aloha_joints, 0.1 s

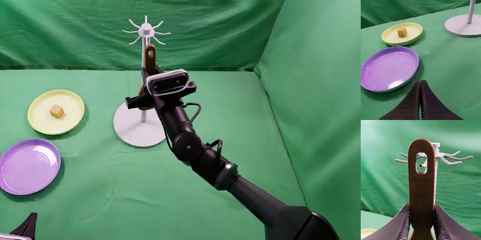R joints 41 97 -82 68 -24 -64, 451 -2 363, 94 34 -5, 34 -94 -3, 25. L joints -12 1 -1 13 21 -7, 171 279 130, 94 -10 -32, -16 -97 -16, 0. Camera 3 9 878, 52 -12 -84, -5 -99 11
[-0.208, 0.016, -0.009, 0.225, 0.367, -0.116, 0.00, 0.707, 1.695, -1.424, 1.178, -0.420, -1.121, 0.25]

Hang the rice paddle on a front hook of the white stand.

[-0.208, 0.016, -0.009, 0.225, 0.367, -0.116, 0.00, 0.699, 1.727, -1.452, 1.160, -0.416, -1.103, 0.00]
